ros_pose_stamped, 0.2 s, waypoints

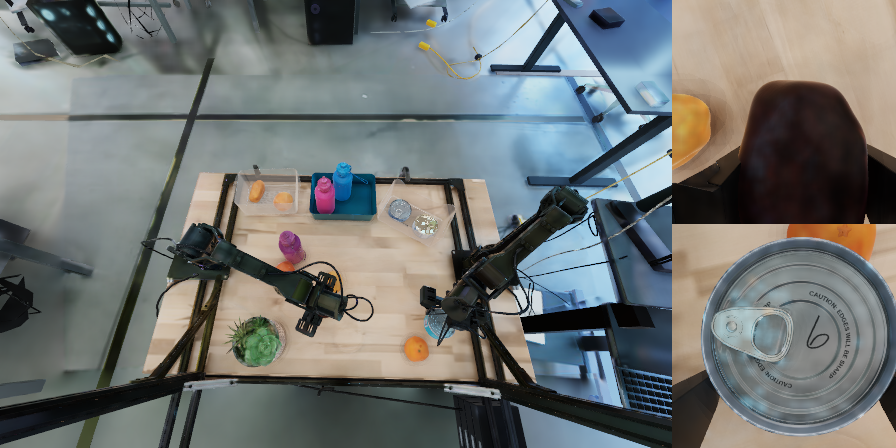R -173 -299 91, -35 18 -92, 26 96 9, 79. L -153 65 71, -6 -19 -98, -94 35 -1, 46. Camera -256 21 933, 42 1 -91, 2 -100 0
right_pose: {position: {x: -0.1725, y: -0.2993, z: 0.0911}, orientation: {x: -0.120, y: -0.972, z: -0.070, w: 0.190}}
right_gripper: {position: 0.0787}
left_pose: {position: {x: -0.1534, y: 0.0649, z: 0.0705}, orientation: {x: 0.565, y: -0.819, z: 0.061, w: 0.082}}
left_gripper: {position: 0.0456}

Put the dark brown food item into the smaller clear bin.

right_pose: {position: {x: -0.1101, y: -0.2907, z: 0.1072}, orientation: {x: -0.264, y: -0.920, z: -0.148, w: 0.249}}
right_gripper: {position: 0.0383}
left_pose: {position: {x: -0.1115, y: 0.0666, z: 0.1183}, orientation: {x: 0.618, y: -0.774, z: 0.081, w: 0.112}}
left_gripper: {position: 0.0000}
